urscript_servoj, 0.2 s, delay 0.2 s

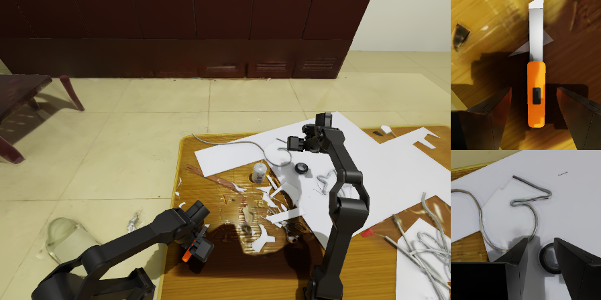R joints -7 121 111 -44 -7 -2, 544 -332 157, 59 4 -81, -3 -100 -7, 26. L joints -43 71 40 -51 -2 -13, 159 140 44, 14 -7 -99, -51 -86 -1, 46. Camera -93 16 817, 68 0 -73, 1 -100 1
servoj([-0.1285, 2.1073, 1.9341, -0.7737, -0.1157, -0.0378]) # right
rq_move(179) # right
servoj([-0.7568, 1.2388, 0.7048, -0.8815, -0.0409, -0.2197]) # left
rq_move(119) # left

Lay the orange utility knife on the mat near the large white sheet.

servoj([-0.7946, 1.2810, 0.6289, -0.7654, -0.0526, -0.2713]) # left
rq_move(123) # left
